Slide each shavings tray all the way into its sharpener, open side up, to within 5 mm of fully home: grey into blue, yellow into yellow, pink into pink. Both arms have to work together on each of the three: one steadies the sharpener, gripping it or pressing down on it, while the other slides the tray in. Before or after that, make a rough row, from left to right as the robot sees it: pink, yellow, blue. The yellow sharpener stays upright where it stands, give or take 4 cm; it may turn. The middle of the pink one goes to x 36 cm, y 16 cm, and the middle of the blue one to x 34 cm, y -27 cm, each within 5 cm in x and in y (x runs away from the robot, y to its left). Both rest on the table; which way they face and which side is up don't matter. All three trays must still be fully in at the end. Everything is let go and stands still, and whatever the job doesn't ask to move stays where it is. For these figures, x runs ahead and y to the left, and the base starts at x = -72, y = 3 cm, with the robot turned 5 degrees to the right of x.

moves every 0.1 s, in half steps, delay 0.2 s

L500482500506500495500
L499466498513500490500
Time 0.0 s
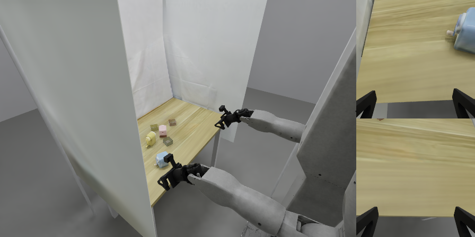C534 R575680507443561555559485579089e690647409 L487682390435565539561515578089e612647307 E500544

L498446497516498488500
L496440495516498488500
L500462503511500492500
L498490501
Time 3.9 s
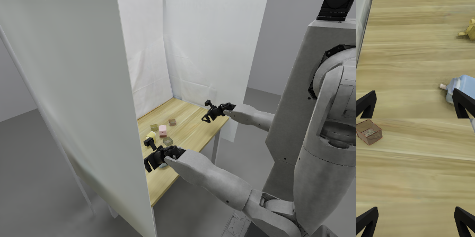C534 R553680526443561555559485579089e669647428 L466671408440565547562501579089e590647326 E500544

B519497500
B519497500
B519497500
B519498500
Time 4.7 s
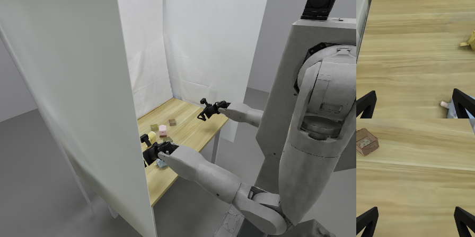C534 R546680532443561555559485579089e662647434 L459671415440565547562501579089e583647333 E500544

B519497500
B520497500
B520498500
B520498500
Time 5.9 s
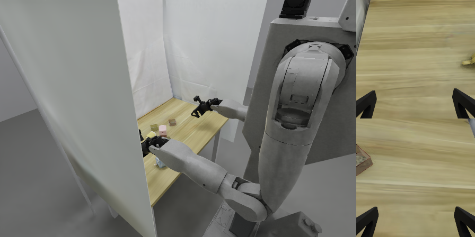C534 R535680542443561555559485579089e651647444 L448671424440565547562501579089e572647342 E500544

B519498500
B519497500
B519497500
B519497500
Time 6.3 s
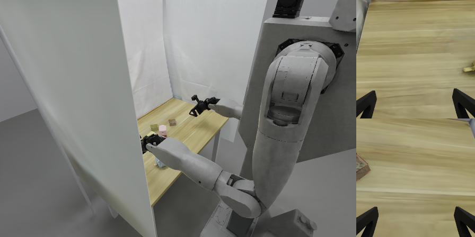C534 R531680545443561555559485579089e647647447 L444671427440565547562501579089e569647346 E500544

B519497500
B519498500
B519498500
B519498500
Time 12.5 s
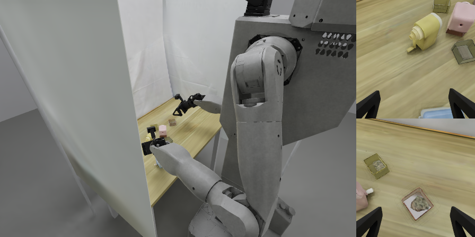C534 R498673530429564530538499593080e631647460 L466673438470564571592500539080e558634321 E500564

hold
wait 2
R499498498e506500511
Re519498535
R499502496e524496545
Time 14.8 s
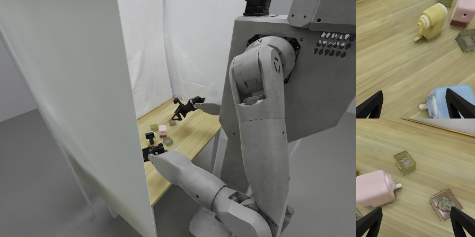C534 R494674513424562518524501597080e638646467 L466674424470563572592501538073e562629313 E500564

R498508448503486500500 L505510454503500500500
R494506429501482502500 L501510439
R498504454500488500500e511496514 L504512456
R498506458500488500500e512496519 L507512470
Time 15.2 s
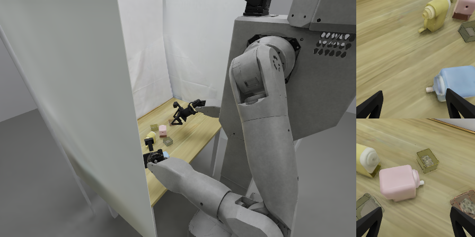C534 R493675500422561509512500599080e641646468 L466676414469561573592502538073e566625307 E500564

R497508450501484502500 L504506469
R493506435501482502500 L500504460503498500500
R497506457501488502500 L503506470
R497506460501488502500 L506506488
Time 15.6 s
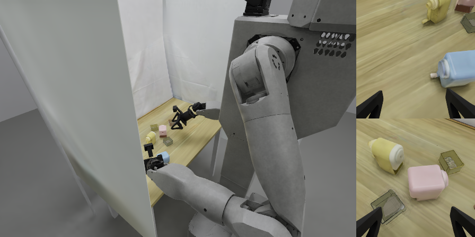C534 R493677488421561501501500600080e643645470 L466677407469561573592502538073e568622304 E500564

R494506449501484502500 L504502499
R494508429501480502500
R496506455500488500500
R497508462502490499500
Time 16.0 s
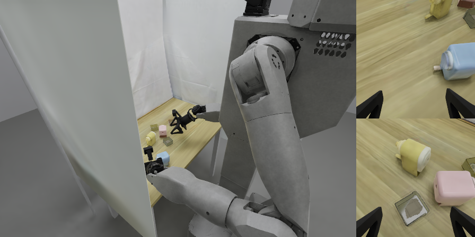C534 R491677475420559491490501599080e643645471 L466678405469562572592501539073e569621303 E500564

R494508452503486500500
R494510429501480502500
R496508455498488501500
R496508465500490500500 Le507506510
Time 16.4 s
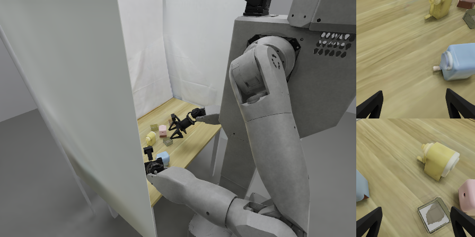C534 R490678466421559485482500598080e642645471 L467678405469561573592501539073e569621303 E500564

R492508453501486502500 Le507508510
R491506429501480502500
R496508455500488500500 L496498498
R493506465500490500500 L496498498
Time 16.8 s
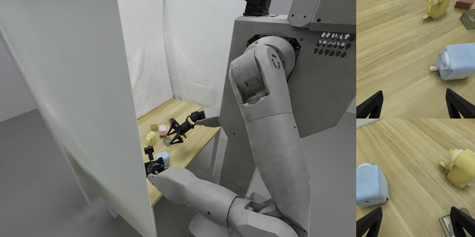C534 R489679455422558477471500596080e640645472 L468678406470561573592499538073e570621303 E500564

R491506462501490502500 L496500498
R492506453501488502500
R493504458500488500500
R494504469500492500500
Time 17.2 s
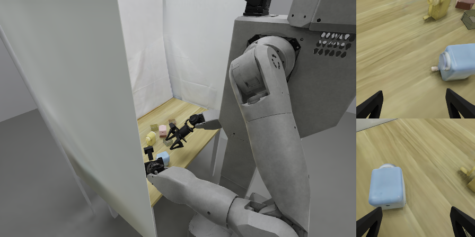C534 R488680446424558470463500593080e638646473 L467678405469561573592500538073e570621304 E500564

R494504482501494502500
R495502484
R498506484500496500500
R498504484500496500500 Le507506510
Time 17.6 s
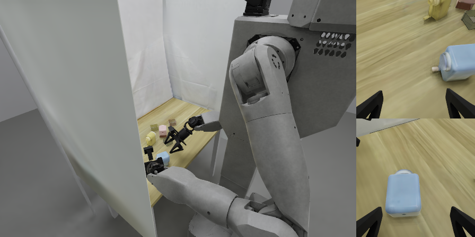C534 R488681439426557466458500591080e636646473 L467678405469561573592500539073e570621304 E500564

R496502485500494500500 Le507508510
R496502485
R494502489
R498502491
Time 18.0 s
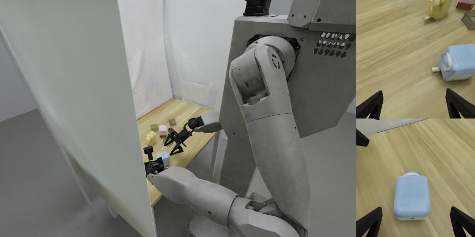C534 R488681436427557463455500589080e635646473 L467678405469561573592500539073e571622305 E500564

R499502496
hold
hold
hold
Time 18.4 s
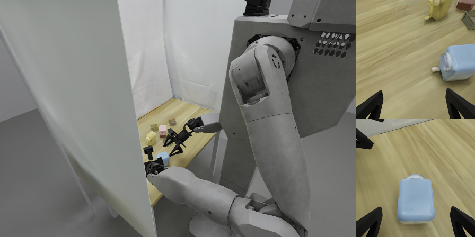C534 R487681435427557463454500589080e634646472 L467678405469561573592500538073e571622305 E500564

hold
R489524496500496500500
R479544489
R473554488502496499500
R472546483500496500500
R482524489
R484516492
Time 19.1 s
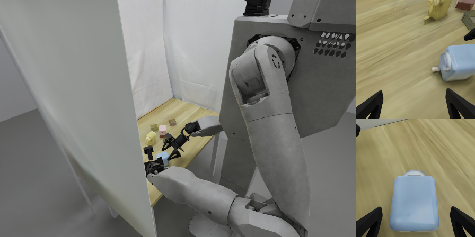C534 R484690433428557461452500588080e630646471 L467678405469561573592500538073e571622305 E500564

R483518491
R487516492500498500464
R494504495500498500464
R497496500500500500478
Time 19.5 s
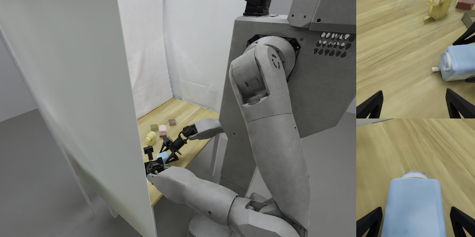C534 R481694431428557460452500588073e626647470 L467678405469561573592500538073e571622305 E500564

R498498501500500500490
R500498500500500500490
R498498501500500500490
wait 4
R500488500
R500478500
R499460498
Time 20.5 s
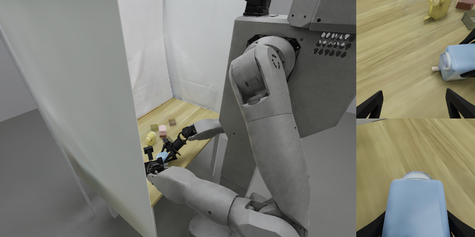C534 R480695431429558460451500587054e625647470 L467678405469561573592500538073e571622305 E500564

R500452500
R498466501
R500486503
R502502506
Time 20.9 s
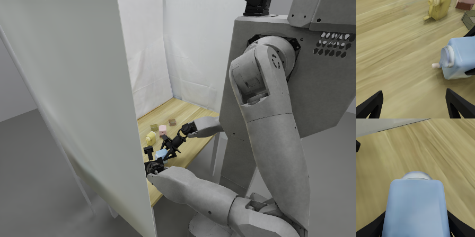C534 R479686429428557460451500587054e625647470 L467678405469561573592500538073e571622305 E500564

R504504505
R502504503
R502504503
R502502503
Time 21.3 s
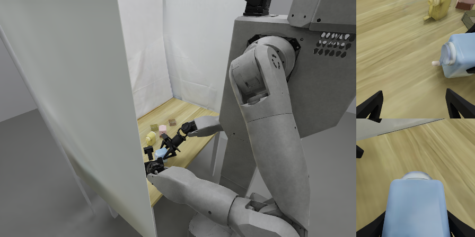C534 R479686430428557460451500587054e625647470 L467678405469561573592500538073e571622305 E500564

hold
hold
hold
hold
R502490526 L509504528
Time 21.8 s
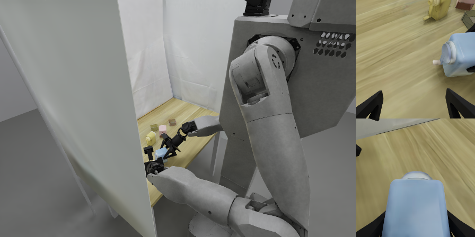C534 R479686430428557460451500587054e626647471 L467678405469561573592500538073e572623306 E500564

R504482552500502500490 L520510555502496499500
R504482558 L519508558
R503480560 L518504559503494500500
R506476558501502502490 L515506559501492502500
R507472565 L519506571502492503500
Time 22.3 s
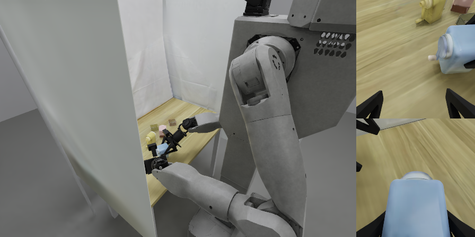C534 R481684439428558461452500588054e628646475 L471680414468561573591499540073e573626310 E500564

R502480546 L517502552
R504484552500502500490 L514504548503496500500
R508480557 L513506553501494502500
R508472567501502502490 L519508571501494502500
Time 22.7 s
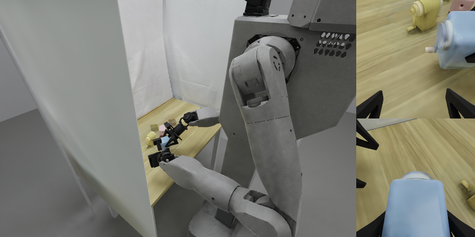C534 R482681450428558462453499588054e630645481 L475682425465560572590500544073e576631318 E500564

R501478547 L518506554
R503482550501504502490 L512506546502494499500
R507480552 L510508550501492502500
R507472565 L522510571503494500500
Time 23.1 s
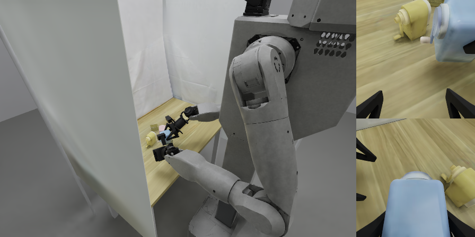C534 R483677462427558464455499589054e632643487 L478683437461560570588500548073e579635327 E500564

R505480546 L522506556
R502486556503504500490 L511506547501494502500
R504484558 L509508551500492503500
R504480568 L523512570502494499500
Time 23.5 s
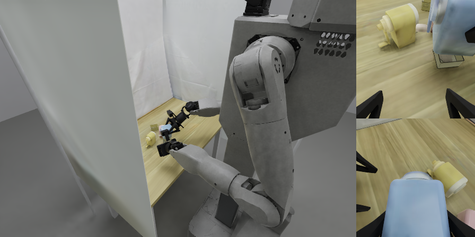C534 R485673472426557464456499590054e633642492 L482685447460559570587499550073e581638334 E500564

R498482550 L522504556
R496488558501504502490 L511504544501494502500
R497494562 L510510546500492503500
R499496574500504500490 L521512564503494500500
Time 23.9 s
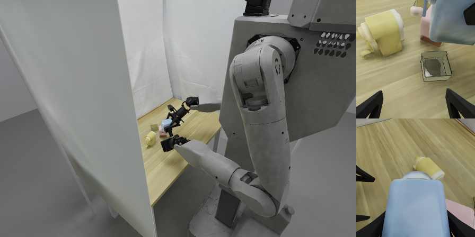C534 R485670483426557465457499590054e634640497 L486687458457558569585499553073e584640343 E500564

R495494549 L520502550
R495496556 L505500534501496502500
R495498559500502500490 L502506529
R491498577 L509506541501496502500
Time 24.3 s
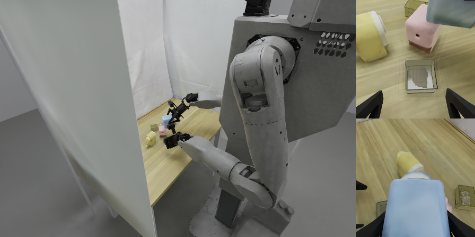C534 R485670494425557466459499591054e634638501 L489689468455558568583499556073e586642351 E500564

R491494554 L514500535
R494494555501504502490 L505498514
R495498559
R494502575500504500490 L494500495e485502487
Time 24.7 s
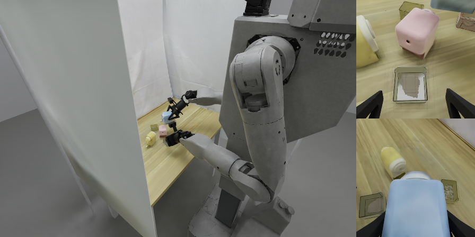C534 R484669506425557468460499592054e632636506 L491690474454558567582499557073e587642356 E500564

R494496555 L495500496e483502485
R492494559 L496500498
R490500560498502501490
R490506576500506500490
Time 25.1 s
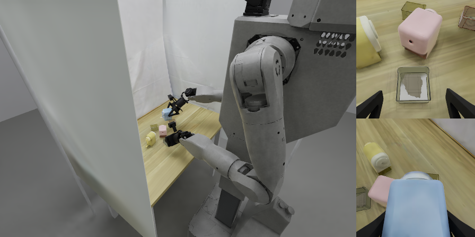C534 R483669518424557469461499592054e630634510 L490690473452557567582501558073e586642355 E500564

R490498553
R486504548
R481514555500502503490
R480524573
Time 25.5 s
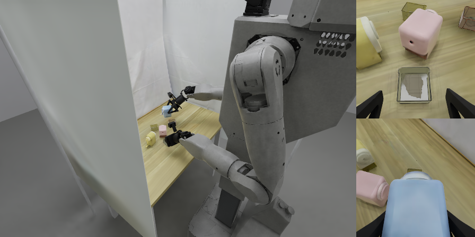C534 R482671528423557470463499593054e627632513 L490690473452557567582500558073e585643354 E500564

R485512547 Le491500492
R479512541500504500490 Le490500490
R471522542
R468536557500504500490
